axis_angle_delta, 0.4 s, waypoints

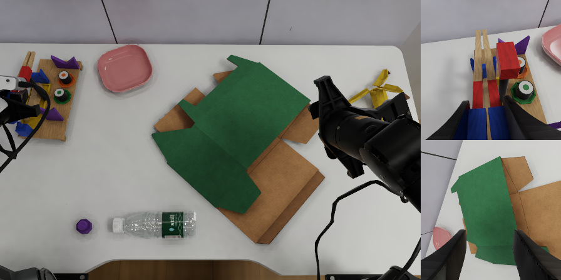R 277 -194 280, 57 10 -82, -73 -41 -55, 46. L 420 427 116, 80 -5 -60, -7 -100 -1, 34. Camera -5 2 856, 39 -1 -92, 0 -100 1

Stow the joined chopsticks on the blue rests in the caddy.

right position: 0.6 0.1 0.2; rotation: 0.24 -0.95 -0.18 1.4; gripper: 4.6
left position: 0.1 0.0 -0.6; rotation: -0.66 -0.46 0.59 0.5; gripper: 0.0
